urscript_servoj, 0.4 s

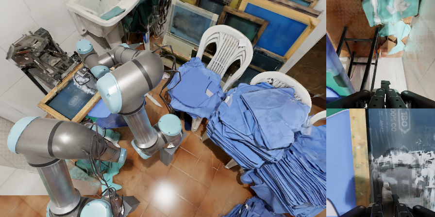R joints 76 -77 113 -135 -87 73, 573 -248 109, 17 1 -99, 98 4 17, 19. L joints 31 -58 143 -198 -50 -57, 482 30 -10, 71 7 -70, -10 100 0, 0. Camera -167 22 1081, 26 -33 -91, -79 -61 0
servoj([1.3199, -1.3497, 1.9687, -2.3497, -1.5187, 1.2774]) # right
rq_move(199) # right
servoj([0.5349, -1.0088, 2.4882, -3.4494, -0.8735, -0.9885]) # left
rq_move(255) # left

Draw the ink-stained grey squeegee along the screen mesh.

servoj([1.3671, -1.2102, 1.6613, -2.0421, -1.5626, 1.3314]) # right
rq_move(255) # right
